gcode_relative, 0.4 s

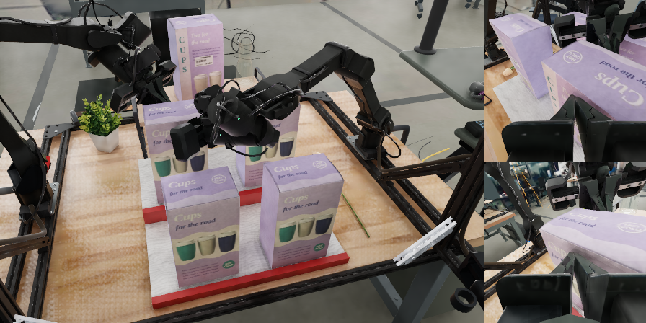R -108 102 250, 66 69 -29, 67 -72 -17, 0. L -3 115 250, -60 -62 -51, -72 70 1, 0. Camera -753 153 671, 76 -22 -62, -27 -96 1

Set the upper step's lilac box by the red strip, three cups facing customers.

T1 G91 G1 X-3.7 Y0.3 Z-0.1 A-0.3 B0.2 C0.5 S0.0
T2 G91 G1 X3.6 Y-0.2 Z-1.1 A-0.1 B-0.6 C0.0 S0.0
